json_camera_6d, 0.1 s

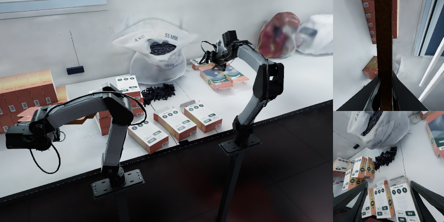R 218 -243 1256, -56 19 80, 82 26 51, 88. L -451 39 925, -27 -33 90, -4 -93 -36, 17. Camera 819, 0 -81 -58
{"right": {"position": [0.218, -0.243, 1.256], "rotation": [0.114, -0.946, 0.304, 0.818, 0.263, 0.512], "gripper": 0.088}, "left": {"position": [-0.451, 0.039, 0.925], "rotation": [-0.962, 0.130, -0.242, -0.037, -0.934, -0.355], "gripper": 0.017}}

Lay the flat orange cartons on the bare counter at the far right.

{"right": {"position": [0.182, -0.234, 1.236], "rotation": [0.238, -0.879, 0.413, 0.641, 0.462, 0.613], "gripper": 0.081}, "left": {"position": [-0.408, -0.041, 0.964], "rotation": [-1.000, 0.013, 0.016, -0.019, -0.894, -0.447], "gripper": 0.000}}
